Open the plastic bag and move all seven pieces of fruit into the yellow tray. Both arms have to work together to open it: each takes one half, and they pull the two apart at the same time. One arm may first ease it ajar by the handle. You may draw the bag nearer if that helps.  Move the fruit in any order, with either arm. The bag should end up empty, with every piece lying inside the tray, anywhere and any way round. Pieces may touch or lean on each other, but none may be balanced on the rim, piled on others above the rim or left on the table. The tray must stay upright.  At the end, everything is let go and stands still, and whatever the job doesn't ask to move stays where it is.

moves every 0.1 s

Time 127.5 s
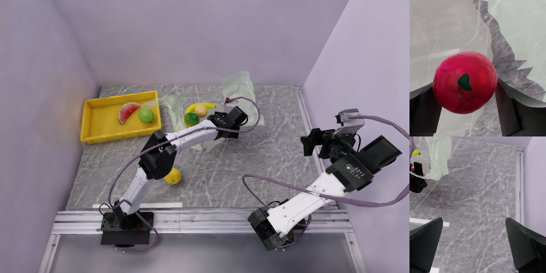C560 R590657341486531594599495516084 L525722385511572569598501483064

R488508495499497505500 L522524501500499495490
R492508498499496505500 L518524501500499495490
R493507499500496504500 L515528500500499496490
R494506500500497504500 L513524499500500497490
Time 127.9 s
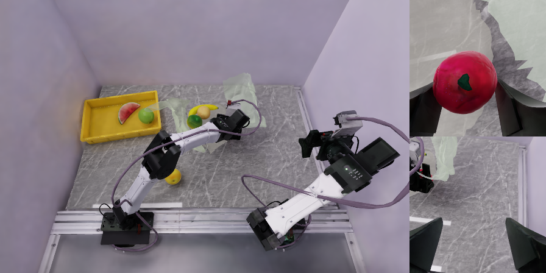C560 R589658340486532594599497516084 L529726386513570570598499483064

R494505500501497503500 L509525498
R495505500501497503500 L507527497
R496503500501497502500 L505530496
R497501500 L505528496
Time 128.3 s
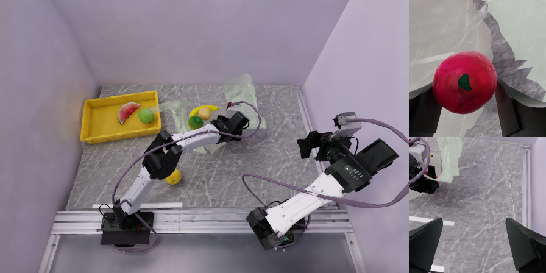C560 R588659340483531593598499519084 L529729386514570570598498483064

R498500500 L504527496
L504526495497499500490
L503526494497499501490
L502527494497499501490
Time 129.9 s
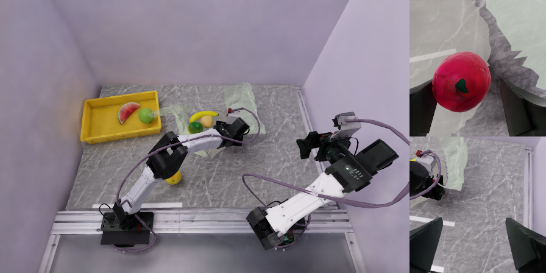C560 R587659340481531593598499520084 L530738384512571569599499483078

L500498500
L500498500
hold
L500498500
L501498500
L501498500
L500498500
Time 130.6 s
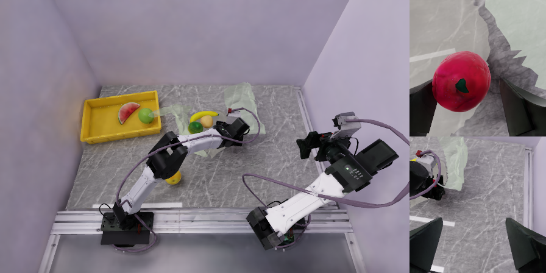C560 R587659340481531593598499520084 L530738384513572569599499483078

hold
L500498500
L500498500
L500498500
L497492495499500500500
L494485489499499501500
L492474480498500503500
L489460473498501503500
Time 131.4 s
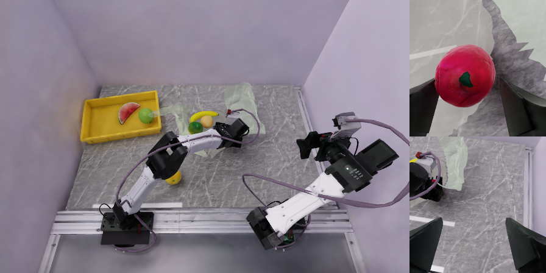C560 R587659340481531593598499520084 L528738382511574566599501483078

L483445479497507505500
L474438487495511507500
L466450506494513510500
L460466521493514512500
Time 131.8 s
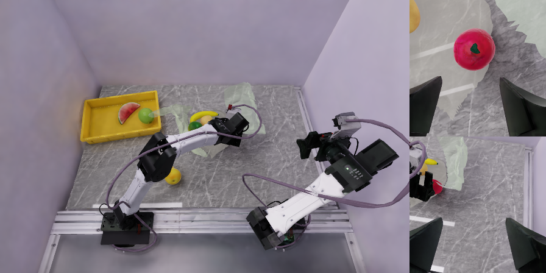C560 R587659340481531593598499520084 L524724378514577562596504474078

L460479530493513512500
L460488531492512512506
L465492529492512512506
L472499525492512511505
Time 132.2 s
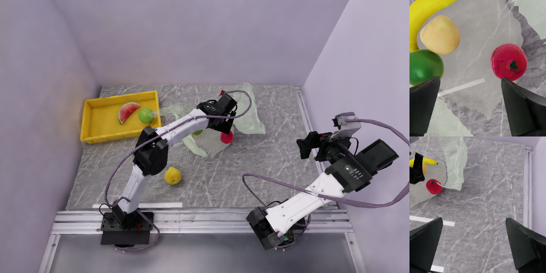C560 R587659340482531593598499520084 L513717389513581558594509467083

L475507521492511511500
L477511516492509510500
L480508513494507509500
L484504511495506507500
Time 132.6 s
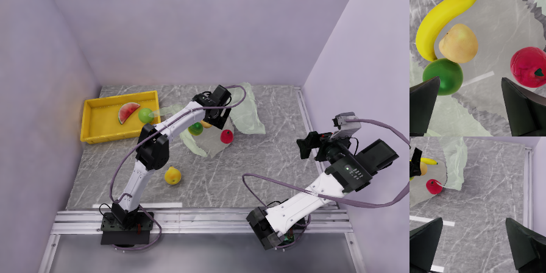C560 R587659340482531593598499520084 L507718395510584553591514460083

L488502508497505505500
L491502508497504504500
L492503508498502503500
L494503510
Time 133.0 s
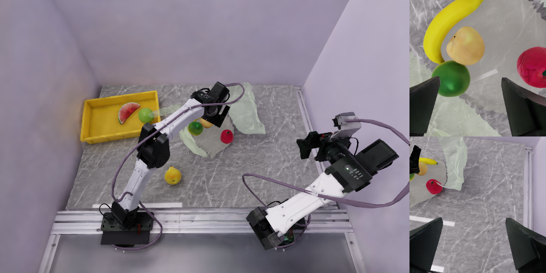C560 R587659340482531593598499520084 L505717397510585552589515458083

L493503511
L492503511
L493503510
L493504506
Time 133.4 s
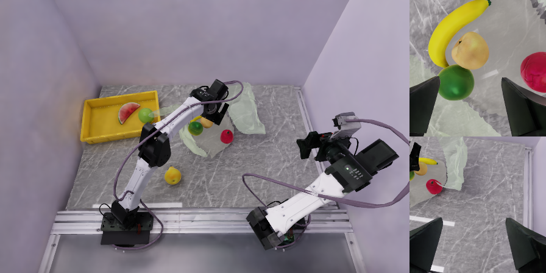C560 R587659340482531593598499520084 L504717400510585552589515458083

L495504503
L496504502
L497504502
L497504502
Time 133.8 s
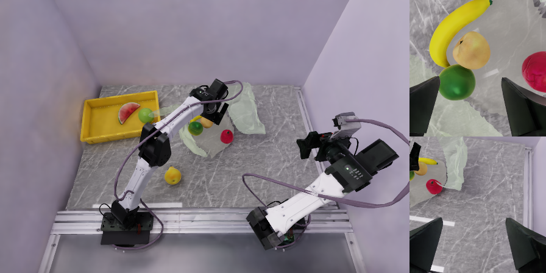C560 R587659340482531593598499520084 L504717400509585551589516458083

L497504502
L497503502
L498501501
hold
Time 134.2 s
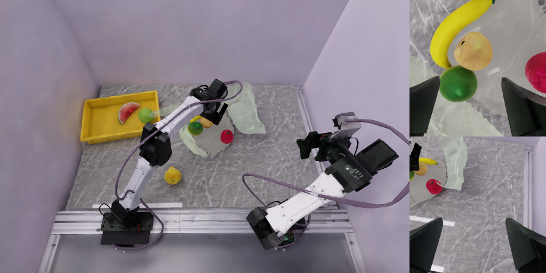C560 R587659340482531593598499520084 L503718400509586550589516457083

hold
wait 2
L504507508504500498500
L506515516506500497500
L506529519506500497495
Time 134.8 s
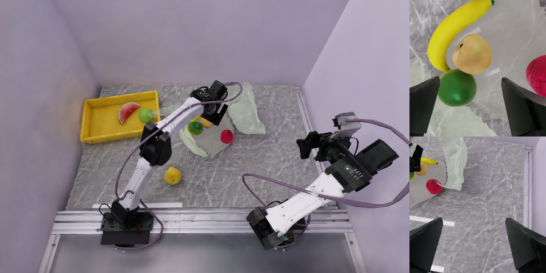C560 R587659340482531593598499520084 L504722401509586551589516457083

L505535521505499498495
L504535519504499498495
L503535515
L500534509501499501500
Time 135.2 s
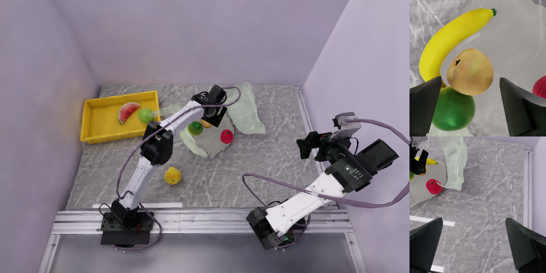C560 R587659340482531593598499520084 L504730405510585553589516458079

L499530507500500501500
L500521507
L499514505
L499509504
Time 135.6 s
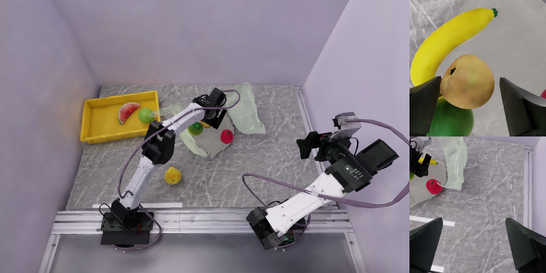C560 R587659340482531593598499520084 L504735406509585552589517457079

L500507502
L500508502
L499508502500499500494
L499507501500499500494
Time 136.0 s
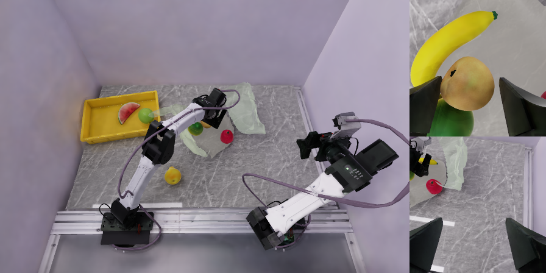C560 R587659340482531593598499520084 L505735407510584553589517457076

L499507500500499501488
L499505500500499501488
L499502500500500500488
L499500500500500500488
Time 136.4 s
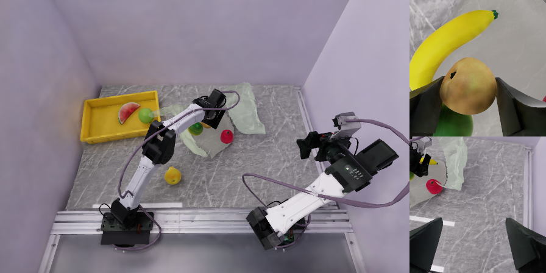C560 R587659340482531593598499520084 L504737407509584553589517457065

L499500500500500500494
L498500499499500501488
L498500499499500501494
L498500499499500501494
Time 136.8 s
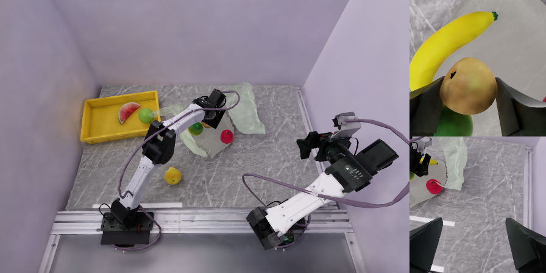C560 R587659340482531593598499520084 L505737407510584553589517457064

L495492495498500502494
L492484491496500503504
L492470491496500503500
L493457492497500503500
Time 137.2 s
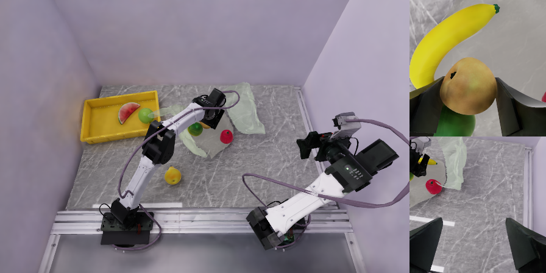C560 R587659340482531593598499520084 L503734405507586550589518457064

L500452500501500499500
L504457504503500498500
L502475501
L500489498
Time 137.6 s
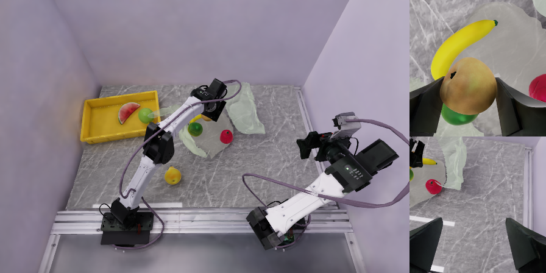C560 R587659340482531593598499520084 L504723407510584553589517458064

L498497496
L499497497
L500495499
L501495500
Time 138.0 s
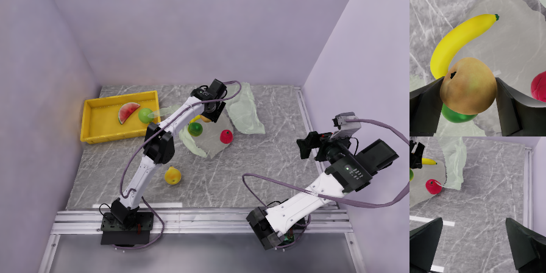C560 R587659340482531593598499520084 L503724406508585551589517457064

L502493501
L502493501
L502494501
L501498500
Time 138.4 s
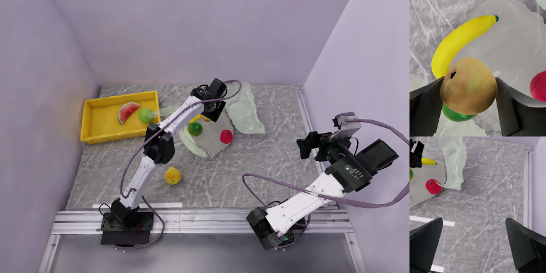C560 R587659340482531593598499520084 L504722406508585552589517458064

L501498500
L501498500
L501498500
L501498500
L501498500
L501498500
L501498500
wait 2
L497490501502500498500
L494482501503500496500
L485463499504500494500
L476440498507500491500
L470419501509500488500
